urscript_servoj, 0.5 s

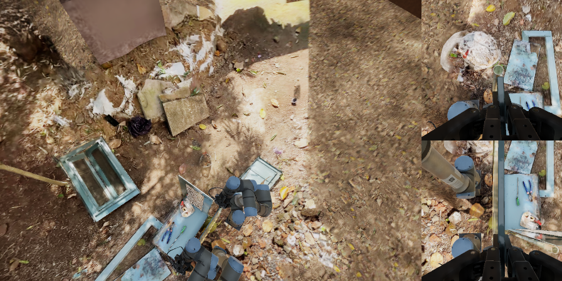R joints -54 -68 -50 -138 108 -50, 172 -189 993, 1 39 -92, 100 -4 0, 8. L joints -89 -76 -44 -150 123 -87, 191 262 1003, 1 54 -84, 100 -4 -1, 8. Camera 129 15 2518, 22 -35 -91, -85 -53 0
servoj([-0.9440, -1.1789, -0.8702, -2.4133, 1.8894, -0.8759]) # right
rq_move(233) # right
servoj([-1.5584, -1.3188, -0.7631, -2.6099, 2.1489, -1.5247]) # left
rq_move(233) # left

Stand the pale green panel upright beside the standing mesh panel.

servoj([-0.9119, -1.1920, -0.8765, -2.3529, 1.9172, -0.8302]) # right
rq_move(255) # right
servoj([-1.4738, -1.3270, -0.7544, -2.5510, 2.1774, -1.4209]) # left
rq_move(255) # left
